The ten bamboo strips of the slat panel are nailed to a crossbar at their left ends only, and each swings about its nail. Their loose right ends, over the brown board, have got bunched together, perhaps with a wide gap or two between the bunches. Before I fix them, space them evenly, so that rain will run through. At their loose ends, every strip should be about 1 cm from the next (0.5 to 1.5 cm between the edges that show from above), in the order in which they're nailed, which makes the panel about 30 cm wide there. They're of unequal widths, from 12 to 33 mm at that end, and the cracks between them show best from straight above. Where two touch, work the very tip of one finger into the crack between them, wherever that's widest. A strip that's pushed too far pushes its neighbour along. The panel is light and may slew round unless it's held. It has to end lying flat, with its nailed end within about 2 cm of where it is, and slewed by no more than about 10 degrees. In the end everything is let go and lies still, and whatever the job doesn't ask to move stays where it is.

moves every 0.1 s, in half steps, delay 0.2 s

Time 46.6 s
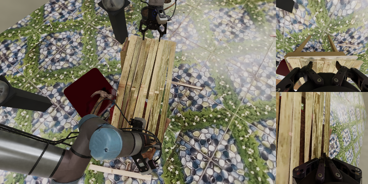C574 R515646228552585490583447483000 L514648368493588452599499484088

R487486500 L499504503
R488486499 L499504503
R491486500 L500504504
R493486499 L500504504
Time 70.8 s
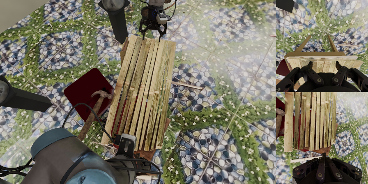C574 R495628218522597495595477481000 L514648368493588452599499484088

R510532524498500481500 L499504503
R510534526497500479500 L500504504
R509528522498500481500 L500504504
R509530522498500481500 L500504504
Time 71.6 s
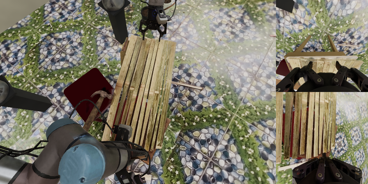C574 R498636223537593493591462482000 L514648368493588452599499484088

R506522517498500487500 L500504504
R506524517498500487500 L500504504
R505526515499500489500 L500504504
R505526515499500489500 L500504504
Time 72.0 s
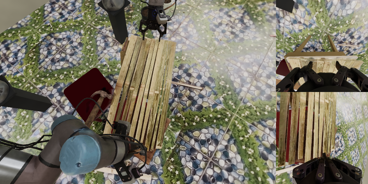C574 R499638225544590491588455483000 L514648368493588452599499484088

R504524513499500489500 L499504503
R504524513499500489500 L499504503
R502522513498500492500 L499504503
R502520513498500492500 L500504504
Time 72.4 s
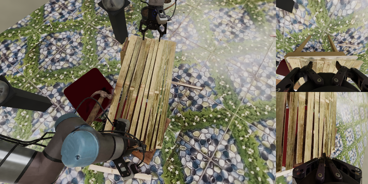C574 R499641227548587490586451483000 L514648368493588452599499484088

R501518511499500494500 L500504504
R503518510499500494500 L500504504
R503516510 L500504504
R502516508500500496500 L499504503
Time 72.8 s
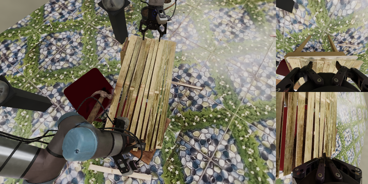C574 R500643228551585490584448484000 L514648368493588452599499484088

R502514508 L499504503
R501512506 L499504503
R500512504 L500504504
R499512503 L500504504
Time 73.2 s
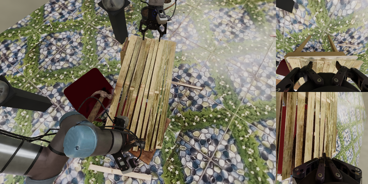C574 R500644229553584489583446484000 L514648368493588452599499484088

R499512503 L500504504
R499512503 L500504504
R500514500 L499504503
R500512500 L499504503
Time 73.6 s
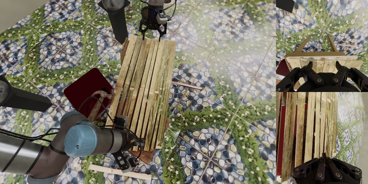C574 R500645229553584489582446484000 L514648368493588452599499484088

R500512500 L499504503
R500512500 L500504504
R500510500 L500504504
R500512500 L500504504
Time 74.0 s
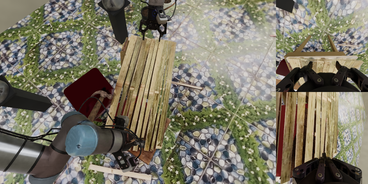C574 R500646230553584489582446484000 L514648368493588452599499484088

R500512500 L500504504
R500510500 L499504503
R500508500 L499504503
R498506501 L499504503
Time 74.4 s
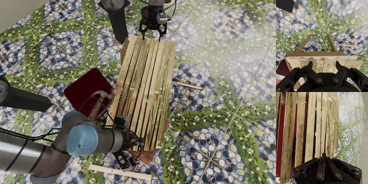C574 R500647230553584489582446484000 L514648368493588452599499484088

R498506501 L500504504
R498506501 L500504504
R498506501 L500504504
R498506501 L500504504
R498506501 L499504503
R498506501 L499504503
R498506501 L499504503
R498506501 L500504504
R498506501 L500504504
R498506501 L500504504
R503504501 L500504504
R506504499 L499504503
R506504499 L499504503
R504504500 L499504503
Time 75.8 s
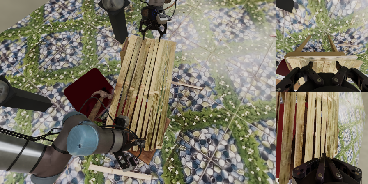C574 R500647229554584489582445484000 L514648368493588452599499484088

R503492501 L500504504
R501480502 L500504504
R501480502 L500504504
R497470495500500504500 L500504504
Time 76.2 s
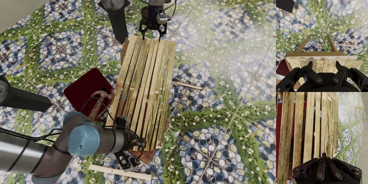C574 R501647229553584489582446484000 L514648368493588452599499484088

R496462487502500508500 L499504503
R494454478502500513500 L499504503
R491450473502500517500 L499504503
R492456475503500514500 L500504504
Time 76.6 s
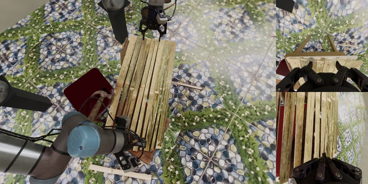C574 R501645229551585490584448483000 L514648368493588452599499484088

R492456475502500517500 L500504504
R491454473502500517500 L500504504
R490452471502500519500 L500504504
R488450470502500519500 L499504503
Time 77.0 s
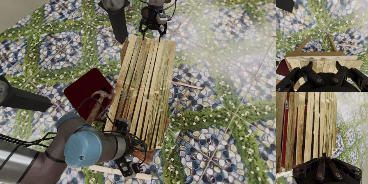C574 R500641227545589492587454483000 L514648368493588452599499484088

R490456474503500516500 L500504504
R490456474503500516500 L499504503
R490456474503500516500 L500504504
R489452472502500519500 L500504504
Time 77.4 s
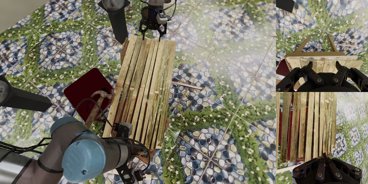C574 R498637224538592493591462482000 L514648368493588452599499484088

R488450470502500519500 L500504504
R490456476502500517500 L499504503
R490458474502500517500 L499504503
R490460474502500517500 L500504504
